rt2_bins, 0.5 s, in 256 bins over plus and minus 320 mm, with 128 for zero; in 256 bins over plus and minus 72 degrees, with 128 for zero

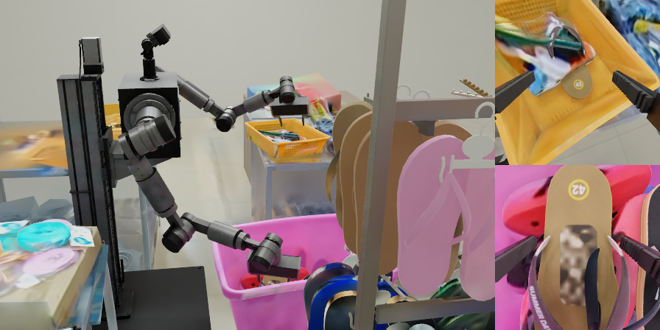R 373 -284 571, 13 56 -82, 95 -30 -5, 92. L 592 442 905, 25 62 -74, 95 -29 8, 92. Camera 77 -1703 1511, 13 93 -34, 99 -14 0

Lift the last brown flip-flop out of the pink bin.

0 129 131 123 128 128 128 0 128 128 128 128 128 128 0
